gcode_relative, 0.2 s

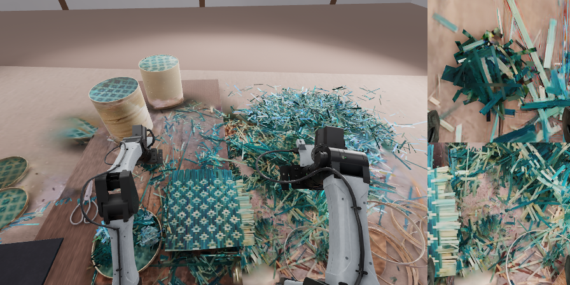R 277 -279 306, 44 1 -90, -1 -100 -2, 98. L 564 286 77, 42 4 -91, 10 -100 0, 98. Camera -79 -11 847, 70 -1 -71, -3 -100 -1

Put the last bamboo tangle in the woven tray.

T1 G91 G1 X0.0 Y0.0 Z0.0 A0.0 B0.0 C0.0 S98.2
T2 G91 G1 X14.6 Y4.8 Z-11.2 A0.0 B-0.1 C0.0 S98.1
